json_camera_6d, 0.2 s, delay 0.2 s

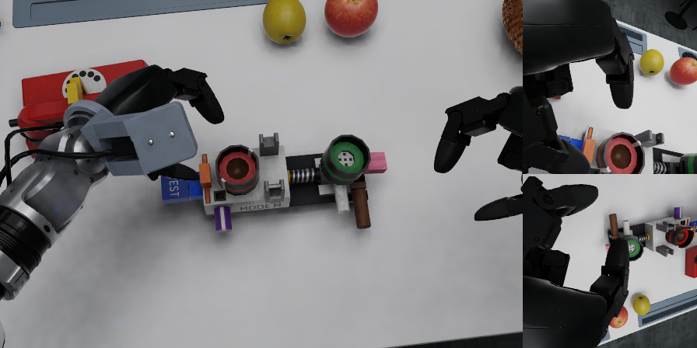R 186 12 589, -56 64 53, -50 -77 40, 45, tips 3 55 130, 1 109 124, -41 42 60. L -61 -33 698, 63 48 61, -36 88 -32, 59, tips 1 -50 121, -2 -123 127, -40 -49 61. Camera 776, 0 -34 -94
{"right": {"position": [0.186, 0.012, 0.589], "rotation": [-0.664, 0.044, -0.746, -0.501, -0.767, 0.401], "gripper": 0.045, "thumb": [0.003, 0.055, 0.130], "index": [0.001, 0.109, 0.124], "middle": [-0.041, 0.042, 0.060]}, "left": {"position": [-0.061, -0.033, 0.698], "rotation": [0.688, 0.021, -0.725, -0.359, 0.879, -0.315], "gripper": 0.059, "thumb": [0.001, -0.050, 0.121], "index": [-0.002, -0.123, 0.127], "middle": [-0.040, -0.049, 0.061]}}

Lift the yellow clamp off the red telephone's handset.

{"right": {"position": [0.185, 0.012, 0.589], "rotation": [-0.663, 0.044, -0.747, -0.502, -0.767, 0.400], "gripper": 0.050, "thumb": [0.003, 0.056, 0.129], "index": [0.001, 0.109, 0.124], "middle": [-0.041, 0.042, 0.060]}, "left": {"position": [-0.127, -0.063, 0.698], "rotation": [0.795, -0.097, -0.598, -0.145, 0.928, -0.343], "gripper": 0.066, "thumb": [0.001, -0.050, 0.121], "index": [-0.002, -0.122, 0.127], "middle": [-0.040, -0.049, 0.061]}}
